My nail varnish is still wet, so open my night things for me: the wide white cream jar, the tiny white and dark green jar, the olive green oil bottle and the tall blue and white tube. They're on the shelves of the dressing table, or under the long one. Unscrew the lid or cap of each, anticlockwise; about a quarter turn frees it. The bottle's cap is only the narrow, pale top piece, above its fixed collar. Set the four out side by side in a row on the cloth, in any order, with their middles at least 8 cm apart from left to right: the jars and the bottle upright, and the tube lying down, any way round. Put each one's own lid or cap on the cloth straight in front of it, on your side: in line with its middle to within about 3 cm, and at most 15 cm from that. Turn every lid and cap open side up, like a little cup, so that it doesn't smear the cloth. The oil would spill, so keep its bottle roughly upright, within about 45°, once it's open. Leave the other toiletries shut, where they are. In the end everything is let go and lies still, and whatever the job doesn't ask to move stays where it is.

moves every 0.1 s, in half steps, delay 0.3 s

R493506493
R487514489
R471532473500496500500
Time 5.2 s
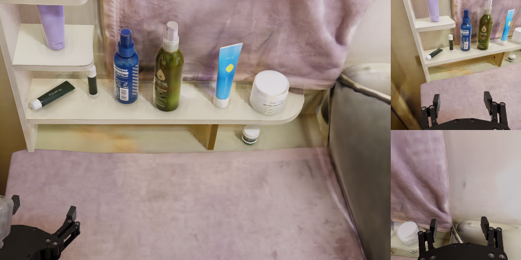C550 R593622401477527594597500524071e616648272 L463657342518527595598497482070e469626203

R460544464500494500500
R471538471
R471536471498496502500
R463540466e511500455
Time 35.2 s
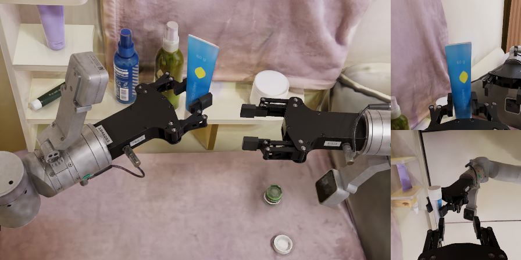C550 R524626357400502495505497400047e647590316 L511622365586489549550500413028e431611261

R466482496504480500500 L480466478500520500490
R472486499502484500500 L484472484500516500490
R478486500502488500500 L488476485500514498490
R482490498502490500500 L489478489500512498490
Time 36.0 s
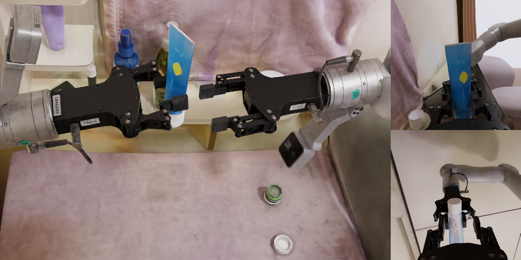C550 R514620357404501471529499404047e632590325 L504610354597489520520500402028e429606265

R490494497502494500500 L492488495498506498490
R488494497500494502500 L495488493498506498490
R492496499 L496492498
R494498497 L498494502
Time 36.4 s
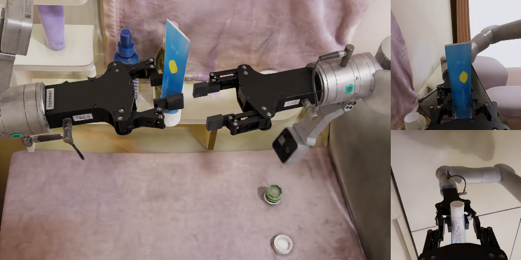C550 R512619357405502468532499405047e629591326 L503608352598489515515500401028e429606266

hold
R498498498
hold
R498498496
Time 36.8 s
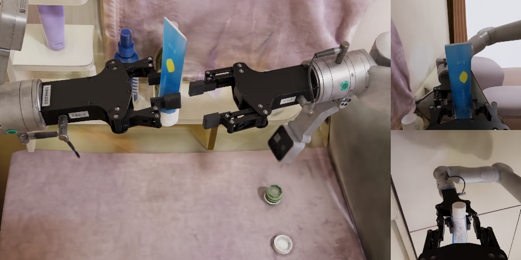C550 R511619357406501467533499406047e627591326 L503608352599489513513500401028e429606266

hold
hold
hold
hold
R492502497
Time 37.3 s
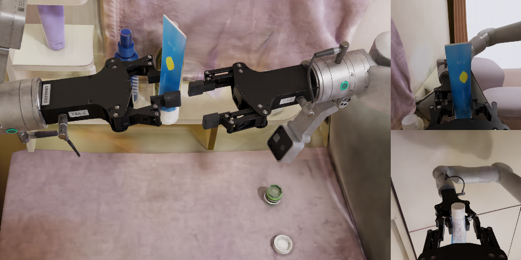C550 R511618357406501466534499406047e627591326 L503607352598489514514500401028e429606266

R485504494
R467504486498500502500
R456504481
R456502479
R463498484
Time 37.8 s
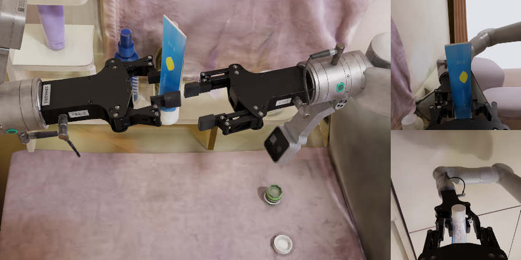C550 R508619356406500467533499406047e625592327 L503607352598489514514499401028e429606266

R477498489
R485500492
R492500497500500502460 Le496488504
R496500498500500502460 Le496488504
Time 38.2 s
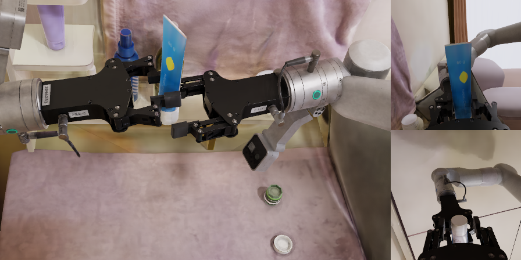C550 R501619353406500467533499406047e622593327 L503607352598489514514499401028e429605266

R500500500500500500467
R500500500500500500476
R500500500500500500476
R500500500500500500476
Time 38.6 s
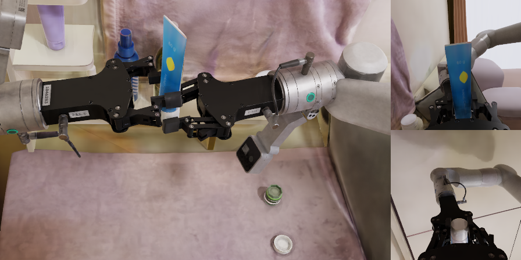C550 R500619353406499467533499406026e621593328 L503607352598489513513499401028e429604267

hold
hold
hold
hold
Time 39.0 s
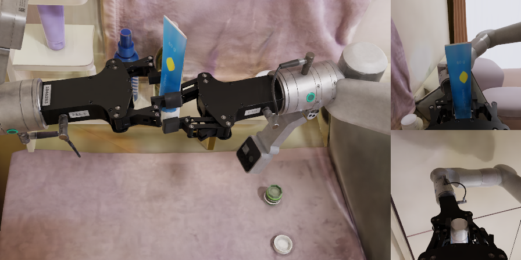C550 R500619353406499467533499406026e621593328 L503607352598489513513499401028e429604267

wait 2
R501502506500506500490 L501502506500494500490
R503504512500514500490 L503504512502486500490
R506508517500526500490 L506508517500476500490
R508508521500536500490 L508510521500470500490
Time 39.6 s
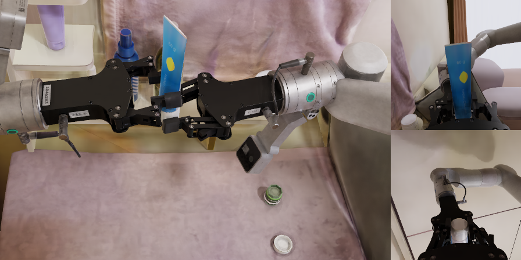C550 R500619353405499468532499405026e622593327 L503607352598489514515499401028e428604266

R512510519498538500490 L510512519500468502490
R512510519498536500490 L510512519500468502490
R512512521498536500490 L508512519500468502490
R512512523498538500490 L508512521500468500490
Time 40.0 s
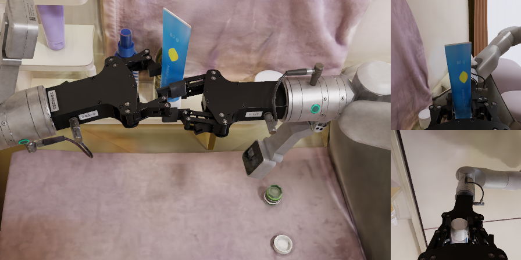C550 R501621359400499493507499400026e630593325 L504609359592489537537500407028e426601260

R512512523498538500490 L508512521500466500490
R512514523498538498490 L508514521500466502490
R512514523498538498490 L508514521500468502490
R511512525498540500490 L508514523498466500490
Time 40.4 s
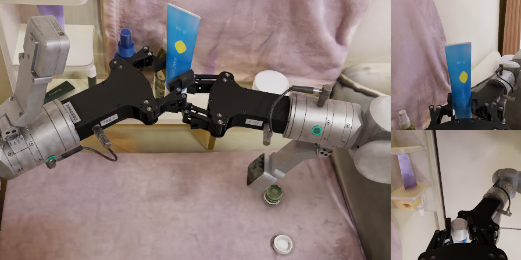C550 R502622364402499517483498402026e635593322 L505610364582488556556501417028e425598256

R511512527500540500490 L507514525498466500490
R511512527500538500490 L507516525498466500490
R511510525498536500490 L506516523498468500490
R508508523498534500490 L504516521498472500490
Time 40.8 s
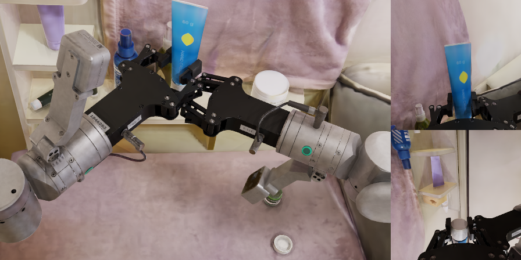C550 R504625371412500548452498412026e635596322 L507612370563488577577502437028e425600255

R506504519500526502490 L502514516498478500490e518542504
R504502515500520502490 L502512514498482500490e518540502
R504500515500518500490 L501510512498484500490
R503502510500510500490 L499508508500490500490
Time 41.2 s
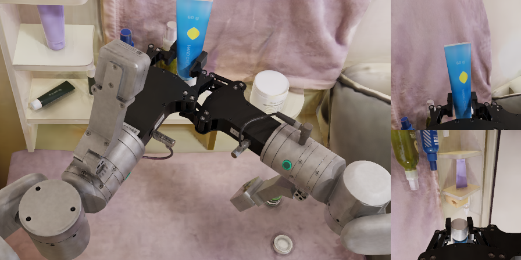C550 R506627375426501567433498426026e631599323 L509613374547488588588502453028e428606256

R502504504 L500506502
R502508502 L500506500
R502512502 L498504500
R502510502 L500504500
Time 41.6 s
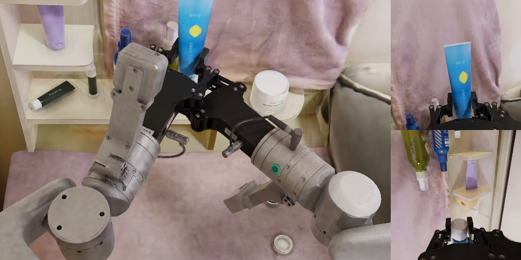C550 R506628377431501572428498431026e628601323 L509614376540488591592502460028e430611257

R502506502
R502504504
R502504504
R502502502
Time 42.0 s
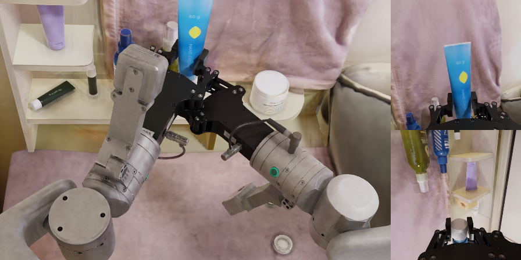C550 R506629377431501572428498431026e628602323 L509615376540488591592502460028e430611257

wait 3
R502502502 L500498500
R502506502 L500496500
R502512502 L500488500
R502516502 L500482500
R504522496 L500484500498500502490
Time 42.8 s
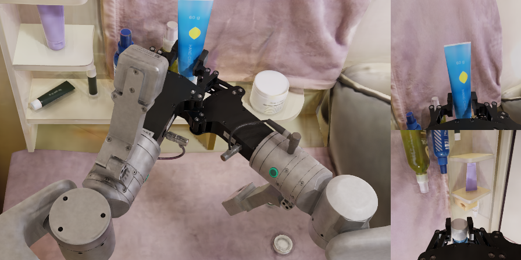C550 R506629377431501572428498431026e628602323 L509615376540488591592502460028e430611257

R505528488500502500490 L504490500494500503490
R512540477498504500490 L508504501487500505490
R520548468498506500490 L512518501479498506490
R524554460496506498490 L514534503473498507490
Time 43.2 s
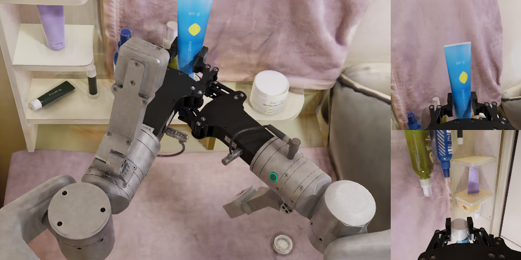C550 R508634377432501574426498432026e628604322 L508613376539492592592502461028e429610257

R527558457496506498490 L516540502471498509490
R517536470 L512524501483500504490
R517540470496504500490 L516524500483500504490
R524544466498506500490 L516544502471498507490
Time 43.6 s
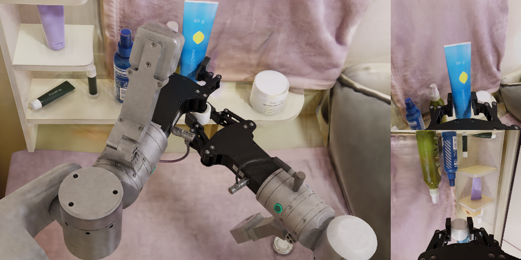C550 R513643372437502578422499437026e629609320 L510622377536513592593500463028e430610259

R516540467 L516526500481500504490
R517538470496504500490 L516522502483500506490
R526544467498508500490 L516544502473498509490
R517538470 L516526502481500504490
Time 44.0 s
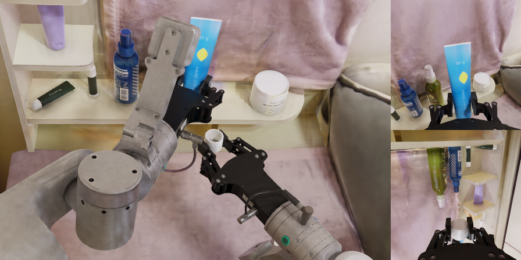C550 R518652366440504580420498440026e630613317 L512628377535527590593498465028e431612263

R517540470496504498490 L514526503481500504490e522526524
R526544467498506498490 L514544503471496509490e530532535
R517540472 L514524503481498504490
R515544475498504500490 L516520504483500504490
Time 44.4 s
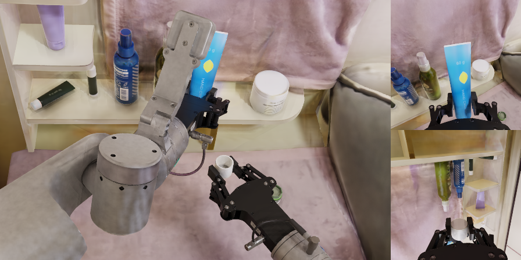C550 R522658362444504582417498444026e630617314 L513636377531542585594498466028e434614268

R519552476500506500490 L514542501473498507490
R511548475 L518528504481500504490
R502548482496504500490e491534473 L514524503483500504490
R501558488498506500490e483540468 L512538499477498506490
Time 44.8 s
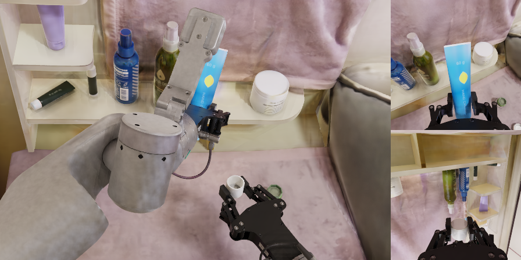C550 R528668357448505585414499448026e630622310 L515645377526561575595497470028e440619275

R499564486 L516532502479498506490
R495564489498502500490 L518536498479498506490
R493568493 L521542494475498505490
R491560491498502500490 L519540494477500506490
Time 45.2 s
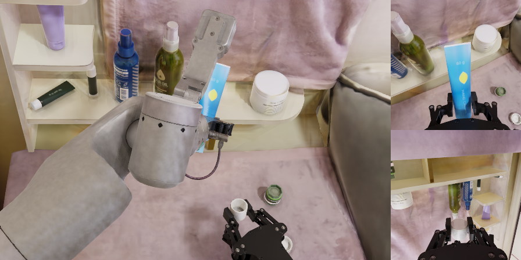C550 R530679356452507587412500452026e627628305 L517652377522572566596497472028e446622282

R491556491 L521546494477498508490e522486543
R491556493 L523560488471498509490e523478551
R492536495 L515538494481500506490
R491522493 L515536494481498506490
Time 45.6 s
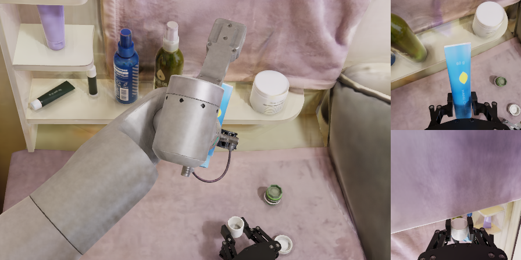C550 R530691355454507588411500454026e622634301 L520662376517584552597497474028e452623289

R491518493 L519556488473496509490
R493514493 L523540490479500504490e518470540
R492508495 L519540492479500504490e513462544
R492506497e485496508 L509552493475498511490
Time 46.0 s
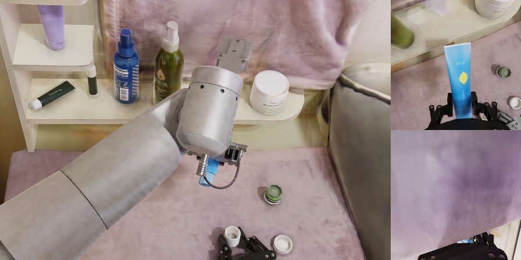C550 R530698356454507589411500454026e618636299 L523673373510593536597498477028e457620296

R492504495e487496511 L515540492481498508490
R490500497 L517538494485498504490
R492500495 L513554493481498506490e535476534
R494500495 L515560490483500504490e529474533
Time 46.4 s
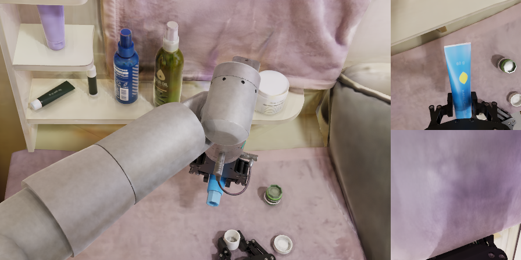C550 R530699355454507589411499454026e617637299 L526682371506597522598499478028e463617304

R494500495 L502548502491500505490
R494500497 L502540500
R494500497 L504534498
R496500498 L502526496e501488508
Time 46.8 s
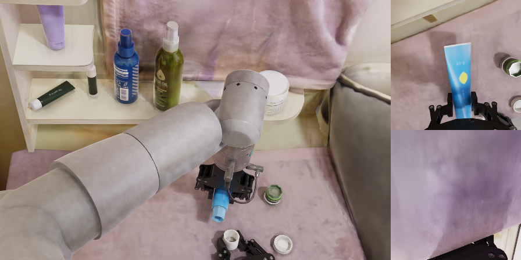C550 R530699355454507588411499454026e616636300 L527693370502599512598500480028e469615308

L502520496e499482510
L500508502
L500506502
Re493496507 L500504500
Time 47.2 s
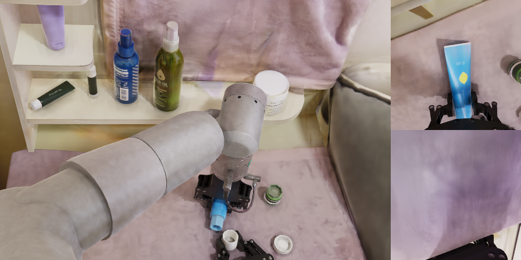C550 R529699355454507588411499454026e616636300 L528698370502599511598500480028e471615309

Re493496507
L500502500500500500516
L500502500500500500516
L500502500500500500514
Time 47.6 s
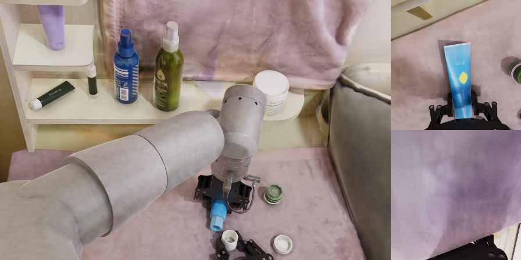C550 R529699355453507588412499453026e616636301 L528699370502599511598500479028e471614310

hold
hold
hold
hold
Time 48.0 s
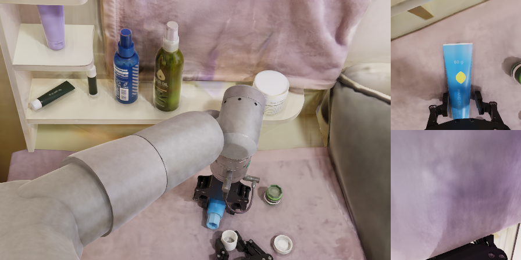C550 R529699355453507588412499453026e615636301 L528699370502599511598500480043e471614310

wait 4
L500494498
L500488498
L498476500e485478506
L498464500502500498500e481472508
L497458508510500499500
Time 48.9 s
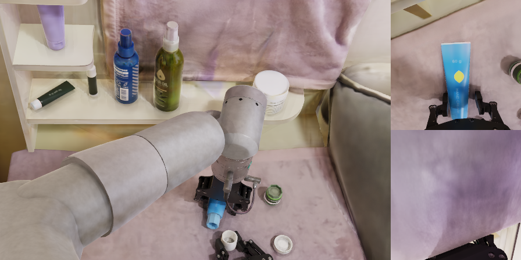C550 R529699355453507588412499453026e615636301 L528699369502599511598500479043e470613310

L503460512516500498500
L510466521523500494505
L513470530529500493505
L517478528533500493507
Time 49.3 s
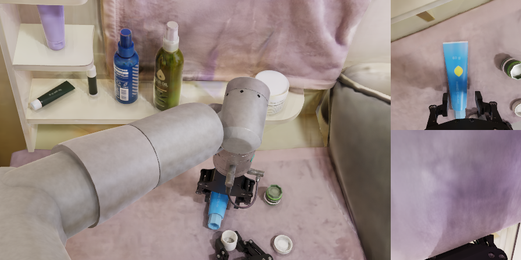C550 R529699355453507588412499453026e615636301 L529692370503599515598500479043e467610310

L519480528533500491500
L519482526533502491506
L515482528533502493500
L517482526533502491506
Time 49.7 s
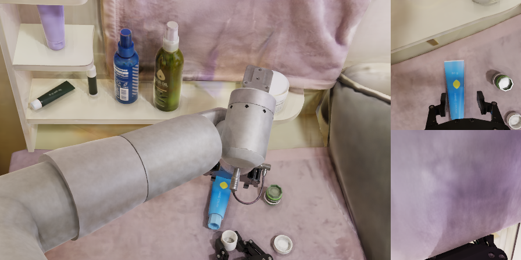C550 R529699355453507588412499453026e615636301 L533686377509591540598500479051e462611307

L517482528533500491500
L515484526533500493505
L519484526533500493500
L517484526531500491506
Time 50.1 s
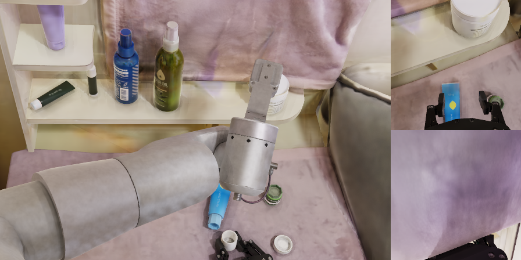C550 R529699355453507588412499453025e615636301 L536681385514577562598500479057e460613304

L519486526531502491500
L508494515519500496500
L509498511514500498500e507520489
L510488519521500496500e509522489
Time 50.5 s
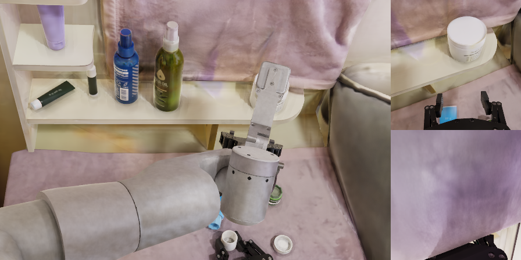C550 R529699355453507588412499453025e615636301 L540676391518561578598499478062e460616303

L510492515519500494500
L505496511510500497500
L503500506508500499505
L505494511512500497505
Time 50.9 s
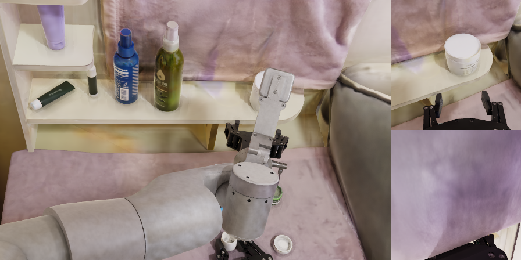C550 R529699355453507588412499453025e615636301 L542674395520546586597499478064e462620301

L505496509512500497500
L505496511510500497500
L503500506
L502500504506500501500
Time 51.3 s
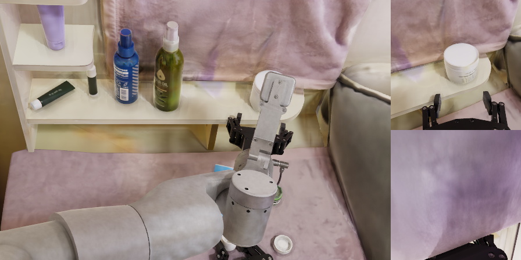C550 R529699355453507588412499453025e615636301 L543672397521539590597499477068e463621301

L503496506508500499500
L502500504
hold
hold
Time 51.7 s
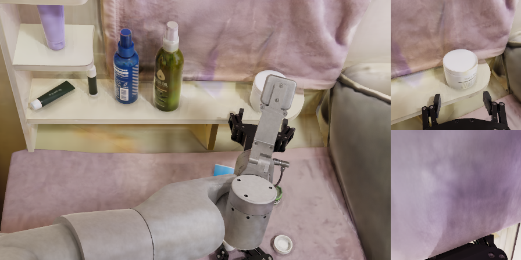C550 R529699355453507588412499453025e615636301 L544671399522534592597499477068e465622301

hold
R500500500500500500526 L501502506
R500500500500500500526 L504502515
R500500500500500500522 L509502533
R500502500500502500506 L509500547
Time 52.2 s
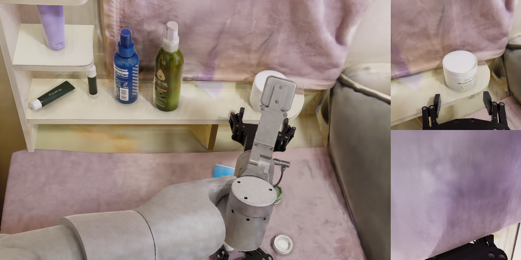C550 R529699355453507588412499453028e615636301 L544672399522533592597499477068e466622301

L509498551
L509500549
R502496498 L508500541
R502490498 L505498533
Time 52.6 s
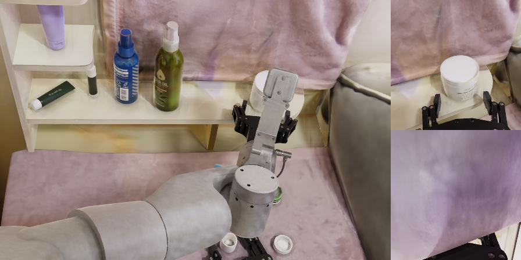C550 R529699355454507588411499454050e615636301 L546673405522533592597499477068e470622303

R504476498 L502498520
R506462501 L501498514
R518452500502498500500 L499498508
R528448499500496500500 L500496504
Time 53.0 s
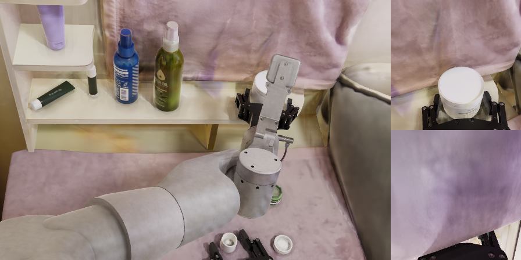C550 R530697354454508589411499454050e617635302 L548673413522533592597500477068e475622306

R540448502 L500498502500498500460
R546446505502496500500 L500498502500498500460
R550448503e573464498 L500498502500500500460
R550450503500496498500e573464492 L498498502500500500460
